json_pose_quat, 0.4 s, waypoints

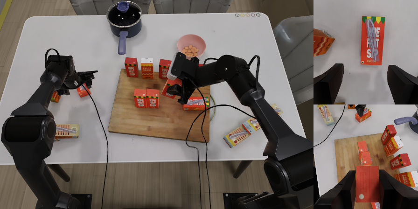R 359 -53 235, 25 60 -76, 95 -31 6, 29. L 438 316 74, 18 9 -98, 38 -92 -2, 71. Camera -9 -1 863, 43 0 -90, -1 -100 0
{"right": {"position": [0.359, -0.053, 0.235], "rotation": [0.178, -0.755, -0.559, -0.294], "gripper": 0.029}, "left": {"position": [0.438, 0.316, 0.074], "rotation": [0.028, -0.976, -0.192, -0.097], "gripper": 0.071}}

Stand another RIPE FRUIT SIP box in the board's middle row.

{"right": {"position": [0.384, -0.057, 0.154], "rotation": [0.124, -0.719, -0.639, -0.244], "gripper": 0.023}, "left": {"position": [0.447, 0.309, 0.092], "rotation": [0.002, -0.971, -0.196, -0.133], "gripper": 0.072}}
